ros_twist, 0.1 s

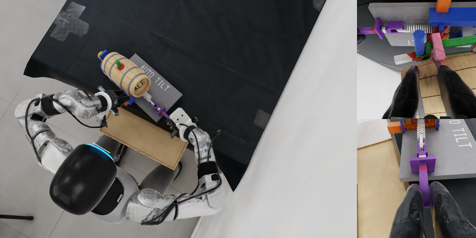R 278 -49 70, 17 78 -60, 96 -27 -8, 10. L 255 114 144, 61 -27 -75, 25 96 -15, 21. Camera 101 -177 1220, 16 9 -98, 49 -87 0

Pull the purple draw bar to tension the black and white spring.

right_twist: {linear: {x: -0.008, y: 0.012, z: 0.002}, angular: {x: 0.03, y: 0.03, z: -0.05}}
right_gripper: {position: 0.000}
left_twist: {linear: {x: 0.000, y: 0.000, z: 0.000}, angular: {x: 0.00, y: 0.00, z: 0.00}}
left_gripper: {position: 0.021}
